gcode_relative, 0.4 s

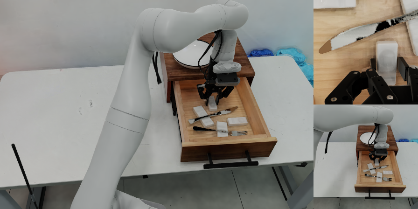R 599 -15 53, 0 1 -100, -43 90 1, 40. Camera -179 -82 863, 63 24 -74, 36 -93 0

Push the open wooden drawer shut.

G91 G1 X0.2 Y0.2 Z8.4 A0.0 B0.0 C0.0 S39.7
